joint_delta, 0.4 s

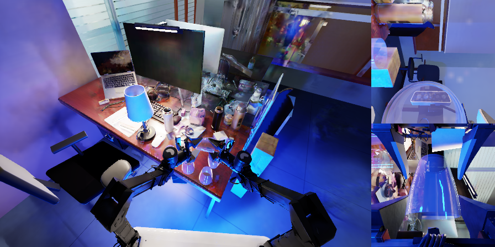R joints 25 93 47 47 -23 89, 403 -35 216, 67 74 0, 0 0 100, 73. L joints -29 95 49 46 19 -89, 401 13 216, 66 -75 0, 0 0 100, 87. Camera -52 56 846, 69 4 -73, 6 -100 0

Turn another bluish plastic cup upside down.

R500500500500500500477 L494519524493488500501
